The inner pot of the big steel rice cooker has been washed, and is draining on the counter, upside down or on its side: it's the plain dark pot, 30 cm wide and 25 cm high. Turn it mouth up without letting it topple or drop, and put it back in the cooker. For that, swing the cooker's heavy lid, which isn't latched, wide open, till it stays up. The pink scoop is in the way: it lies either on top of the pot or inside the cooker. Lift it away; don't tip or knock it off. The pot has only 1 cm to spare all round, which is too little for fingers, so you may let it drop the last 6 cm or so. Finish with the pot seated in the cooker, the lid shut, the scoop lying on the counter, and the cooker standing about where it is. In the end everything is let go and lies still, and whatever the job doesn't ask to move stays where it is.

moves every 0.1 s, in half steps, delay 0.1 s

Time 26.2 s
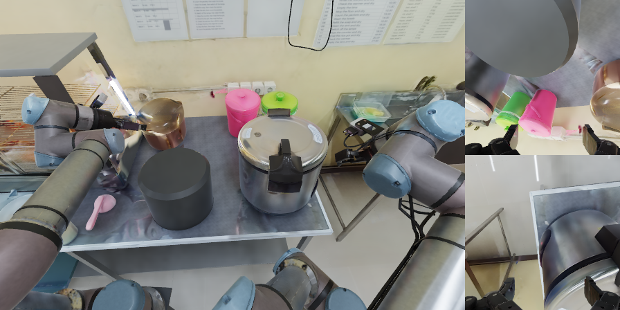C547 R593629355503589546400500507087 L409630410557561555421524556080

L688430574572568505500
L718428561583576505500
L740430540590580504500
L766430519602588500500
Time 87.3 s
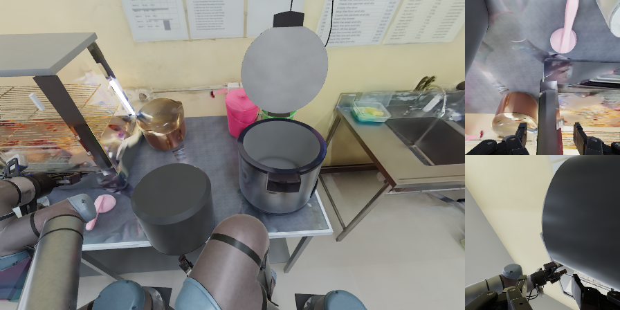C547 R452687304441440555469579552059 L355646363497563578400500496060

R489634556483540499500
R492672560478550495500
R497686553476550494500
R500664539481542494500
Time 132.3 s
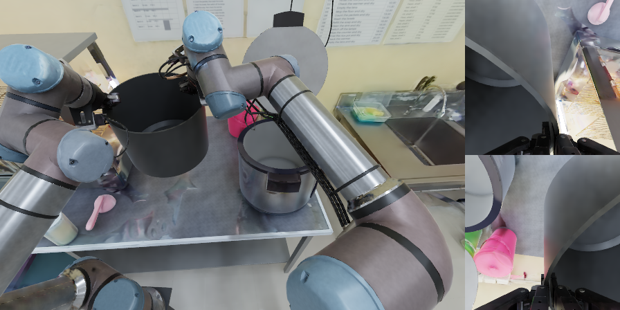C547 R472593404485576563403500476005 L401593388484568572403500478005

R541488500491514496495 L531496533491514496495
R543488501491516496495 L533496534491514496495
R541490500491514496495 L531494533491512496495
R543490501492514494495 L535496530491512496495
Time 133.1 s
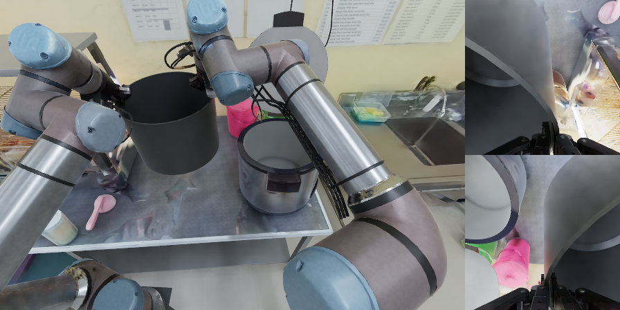C547 R482591404494581558401502487005 L410592396493574567401502488005

R547492503493510497495 L542498525493510495495
R549492504493510497495 L544498525493510495495
R538494503494508498495 L533498519494506498495
R539496506496508498495 L534498517
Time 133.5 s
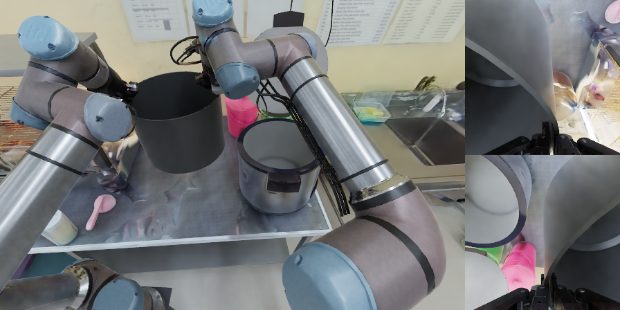C547 R487590404497583555401503490005 L415593399498576565400504492005

R539496506499506497495 L536498513498504499495
R543498507 L540498513
R547496507499504497495 L543498512
R550496506 L545498513498502499495
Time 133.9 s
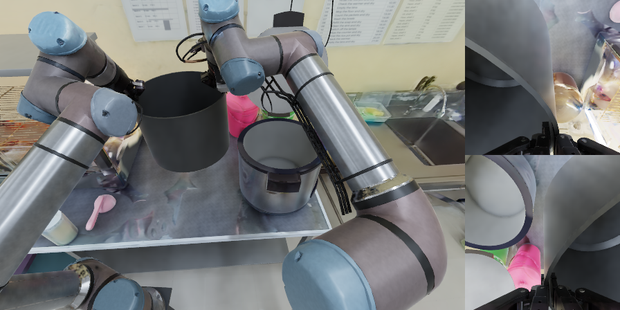C547 R492590405500584554400504493005 L419593400499577564400504494005

R550498506 L546498513
R550498506498504499495 L546498513
R546498505 L543498512498502499495
R546498505 L543498512
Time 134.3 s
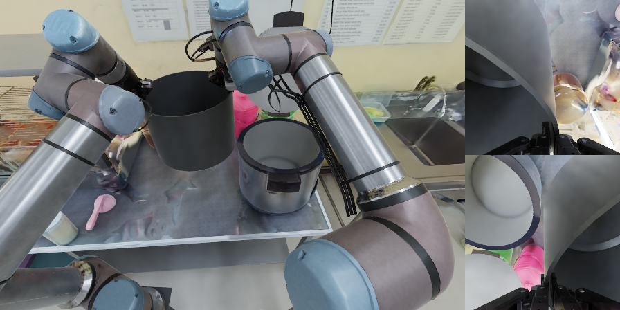C547 R497589406501584554400505494005 L425593402500577563400504495005

R548498505 L544498510
R548498505 L546498509
R550498506 L546498509
R549498508 L547498507
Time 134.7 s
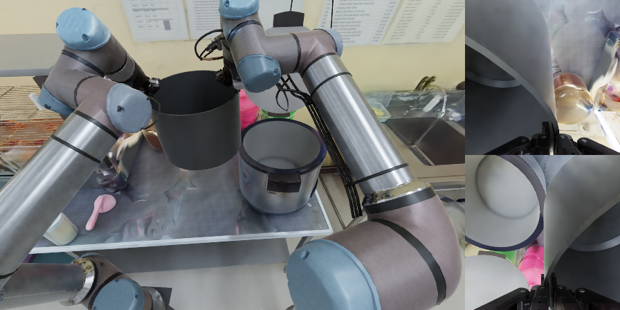C547 R503589406501585553400505495005 L430593403501578563400504496005

R551498509 L547498507
R551498509 L547498507
R551498509 L547498507
R551498509 L547498507
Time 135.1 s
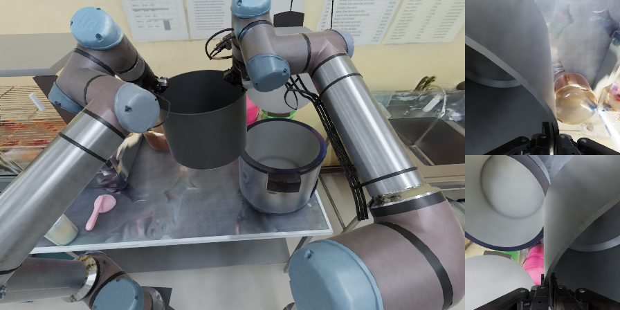C547 R508589407501585553400505495005 L435593404501578563400504496005

R551498509 L547498507
R551498509 L548498510
R551500509 L548498510
R551500509 L548498510
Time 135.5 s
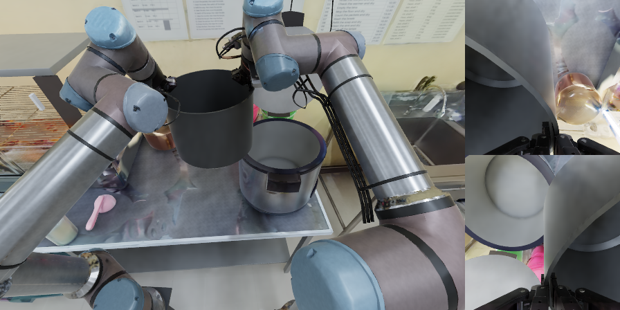C547 R515590408501585553400505495005 L442593405501578563400504496005

R551500509 L547498507
R551498509 L547498507
R551498509 L547498507
R539498506 L536498507
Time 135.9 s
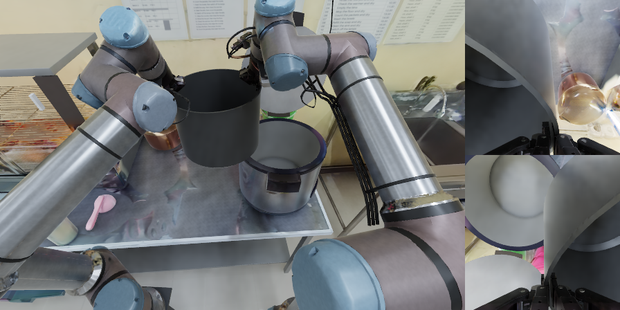C547 R521590409501585553400505495005 L448593406501578563400504496005

R539498506 L536498507
R541498507 L536498507
R543498507 L541498507
R547498507 L544498508
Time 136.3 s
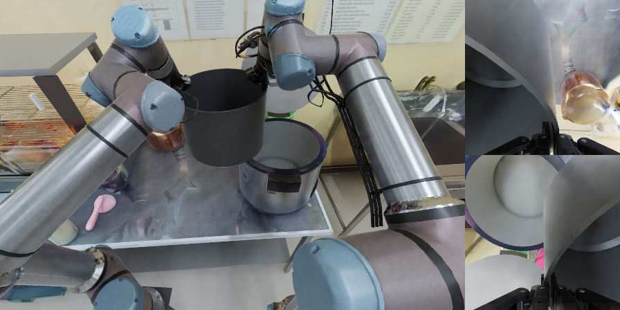C547 R525590410501585553400505495005 L453593407501578563400504496005

R549498508 L547498507
R551498509 L547498507
R551498509 L547498507
R551500509 L547498507
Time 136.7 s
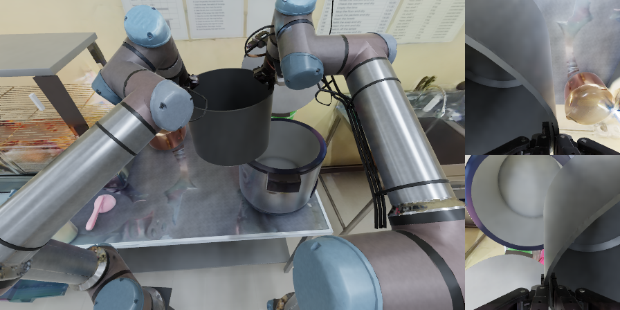C547 R531590410501585553400505495005 L458593408501578563400504496005

R538498508 L536498507
R538498508 L536498507
R540498508 L536498507
R543498507 L541500507
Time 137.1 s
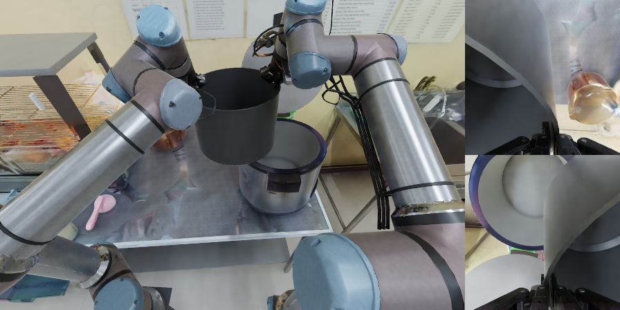C547 R536590411501585553400505495005 L463593408501578563400504496005

R547500507 L545500506
R549500508 L547500507
R551498509 L547498507
R551498509 L547498507
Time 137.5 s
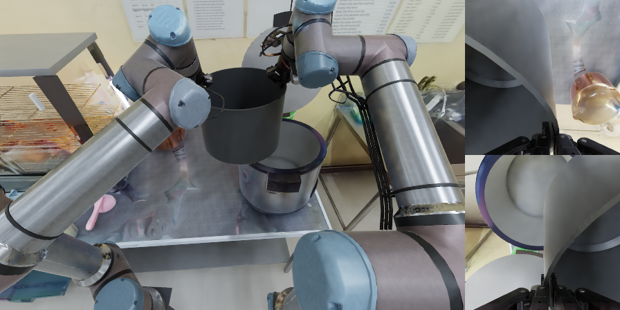C547 R542590412501585553400505495005 L469593409501578563400504496005

R551498509 L547498507
R538498508 L536498507
R538498508 L536498507
R541498507 L536498507
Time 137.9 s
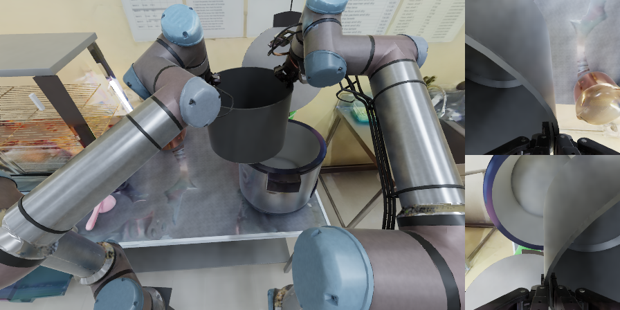C547 R547590413501585553400505495005 L474593410501578563400504496005

R543498507 L541498507
R547500507 L545500506
R549500508 L547500507
R551500509 L547500507
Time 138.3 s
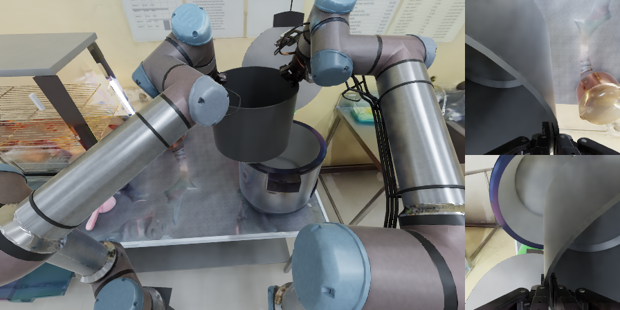C547 R552590414501585553400505495005 L479593411501578563400504496005

R551500509 L547498507
R551500509 L547498507
R539500506 L536498507
R539500506 L536498507
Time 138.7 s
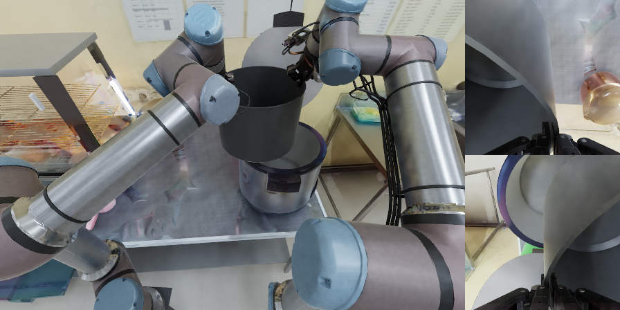C547 R557590415501585553400505495005 L484593412501578563400504496005

R541500507 L536498507
R543500507 L541498507
R547500507 L544498508
R549500508 L547498507
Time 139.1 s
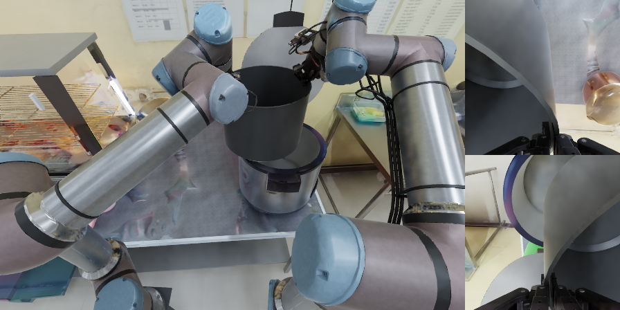C547 R562590415501585553400505495005 L490593412501578563400504496005

R551500509 L547498507
R550500511 L549498508
R550500511 L547498507
R540500508 L536498507
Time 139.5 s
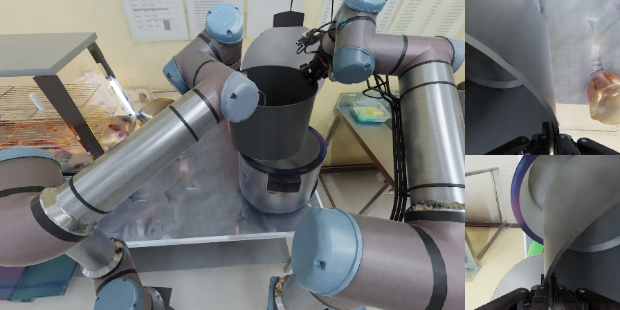C547 R568590416501585553400505495005 L495593413501578563400504496005

R538498508 L534498506
R534498506 L533498505
R534498508 L533498505
R534498508 L531498505
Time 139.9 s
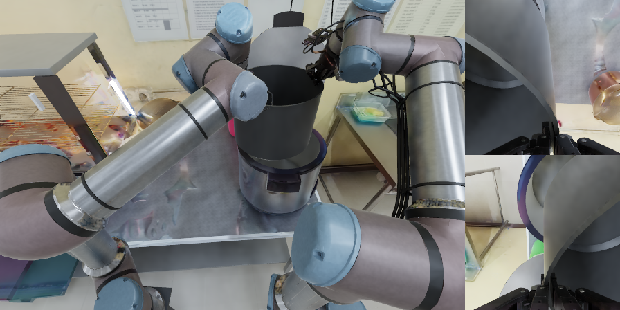C547 R572590417501585553400505495005 L499594414501578563400504496005

R532500507 L528498506
R530500506 L526498505
R528500506 L524498504
R525500507 L523498503
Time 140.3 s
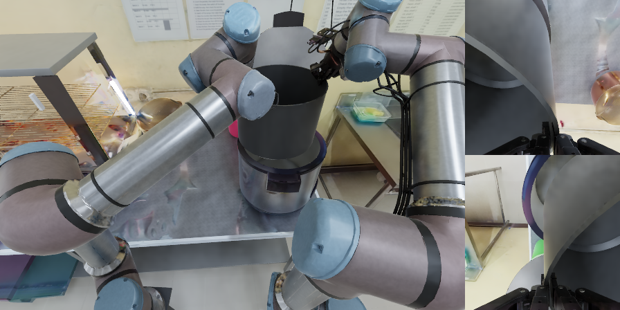C547 R576590417501585553400505495005 L504594415501578563400504496005

R522498505 L520498504
R520498504 L518498503
R517498505 L516498503
R517498505 L514498502
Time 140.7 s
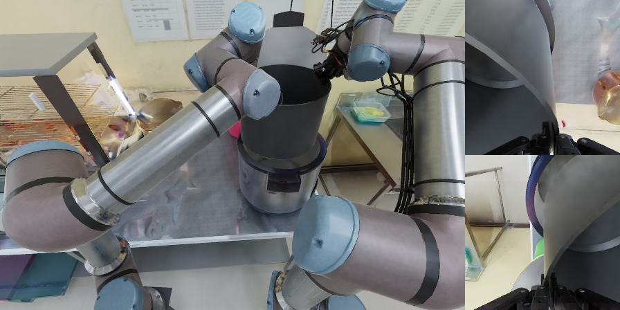C547 R579590418501585553400505495005 L506594415501578563400504496005

R515498504 L512498503
R514500504 L512498503
R514500504 L510498502
R512500503 L510498502
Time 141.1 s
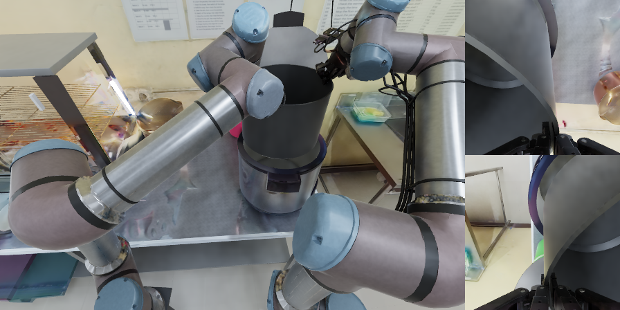C547 R581590418501585553400505495005 L508594415501578563400504496005

R511498505 L508498501
R511498505 L508498501
R509498504 L508498501
R509498504 L508498501
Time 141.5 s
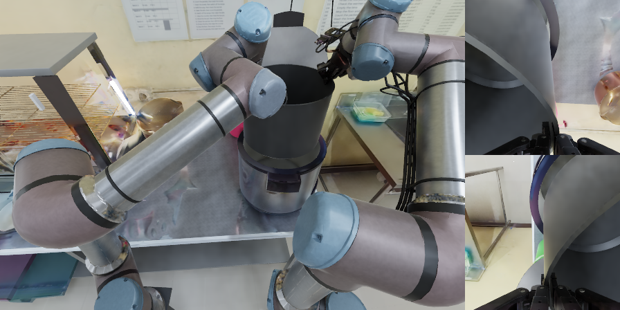C547 R582590418501585553400505495005 L509594416501578563400504496005

R509498504 L508498501
R509500504 L508498501
R509500504 L508498501
R509500504 L508498501
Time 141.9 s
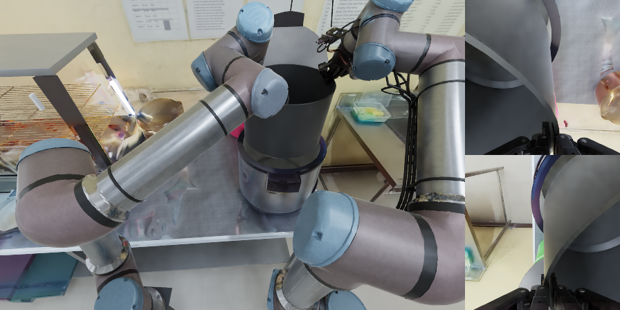C547 R583590418501585553400505495005 L510594416501578563400504496005

R509498504 L506498501
R507498503 L506498501
R506498502
R504498502
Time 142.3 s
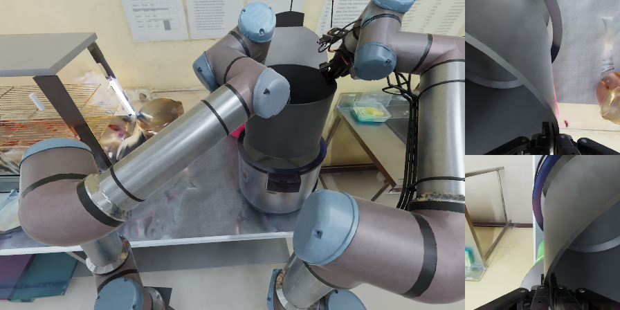C547 R584590419501585553400505495005 L511594416501578563400504496005

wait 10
R502510501 L498510499
R502522501500500500495 L499522497
R503534499 L499534497
R501540498497500501495 L498538495498500499495
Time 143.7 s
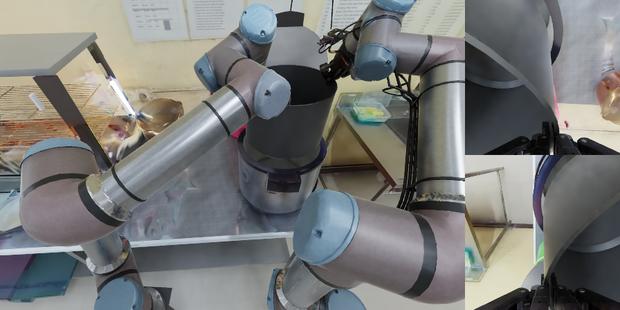C547 R584592419501585553400505495005 L511595416500578563400504496005

R501544498 L498540495
R502546496 L499542493
R502548496 L499544493
R502544496 L498540495498500499495
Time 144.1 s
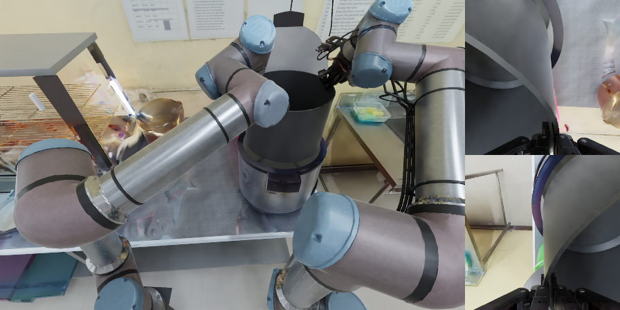C547 R584597418501585552400504495005 L512600415500578562400504496005

R501544498 L498540495
R501544498 L500540496
R503546499 L500542496
R503546499 L500544496
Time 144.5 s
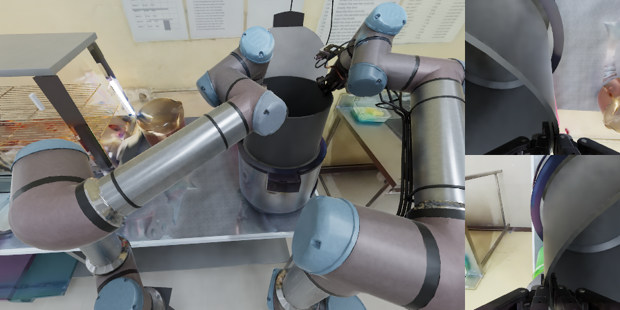C547 R584603418501586552400504495005 L512606415500579561400504496005

R503548499 L500546496
R503548499 L500546496
R503548499 L500546496
R503546499 L502544496
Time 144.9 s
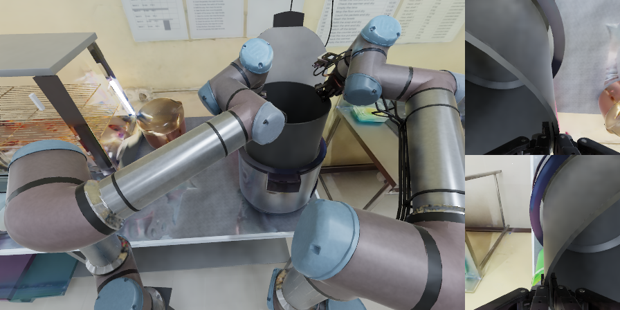C547 R584608417501586552400504495005 L512612415500579561400504496005

R503546499 L502544496
R504546500 L502544496
R503546497 L502544496
R503548497 L500544496
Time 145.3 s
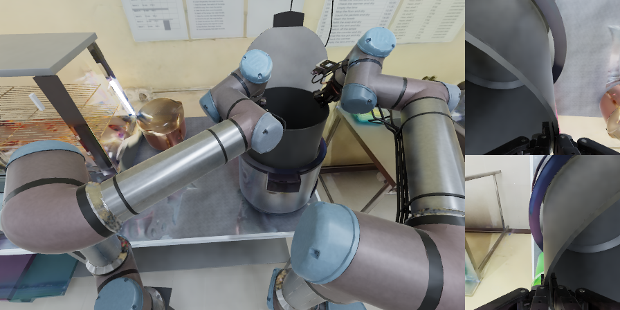C547 R585614417501586552400504495005 L512617414500579561400504496005

R503548497 L500546496
R503548499 L500546496
R503548499 L500546496
R503546499 L502544496
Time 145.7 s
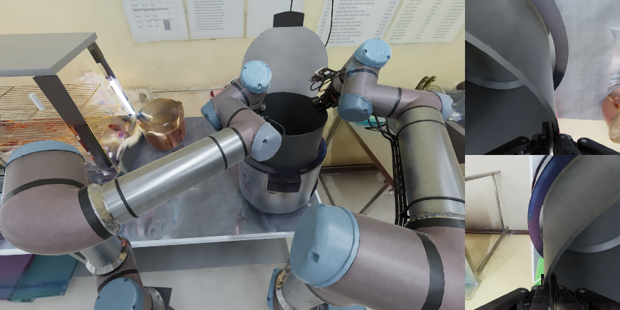C547 R585620417501586552400504495005 L512623414500579561400504496005

R504546500 L502544496
R504546500 L502544496
R504546500 L502544496
R503548499 L502546496
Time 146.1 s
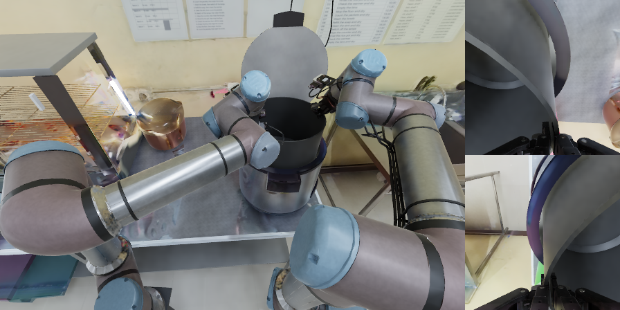C547 R585625416501586552400504495005 L513628413500579561400504496005

R503548499 L499546497
R503548499 L501546498
R503548497 L501546498
R505546498 L501546498
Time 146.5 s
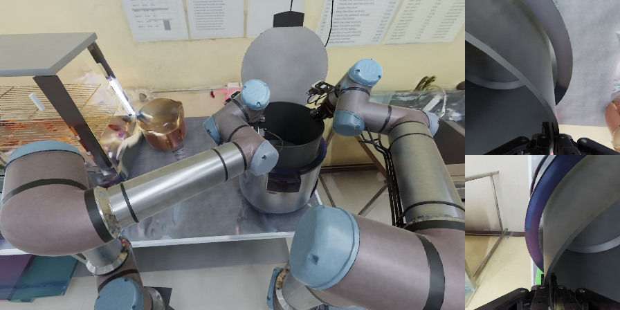C547 R585632416501586552400504495005 L513635413501579561400504496005

R505546498 L501548498
R504546500 L501548498
R504546500 L501548498
R504548500 L501550498
